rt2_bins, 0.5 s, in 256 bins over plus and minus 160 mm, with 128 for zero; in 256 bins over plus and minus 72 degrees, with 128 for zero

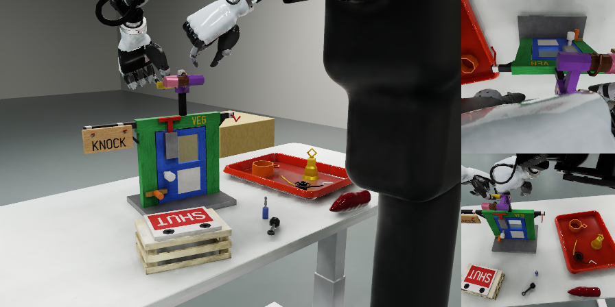R 475 62 341, 26 -1 -96, 13 99 3, 33, tips -29 103 192, -36 166 215, -42 112 160, -63 117 152, -84 123 145. L 520 142 295, -31 -59 -74, 95 -15 -27, 14, tips 23 123 188, 24 175 198, 32 129 148, 54 134 141, 75 138 136. Camera -334 658 391, 74 -62 -25, -64 -77 0

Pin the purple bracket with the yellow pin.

0 106 31 98 126 136 122 149 128 128 128 128 128 128 128 128 128 128 128 128 128 128 128 128 128 128 128 128 128 255 128 128 128 128 128 128 128 128 128 128 128 128 128 128 128
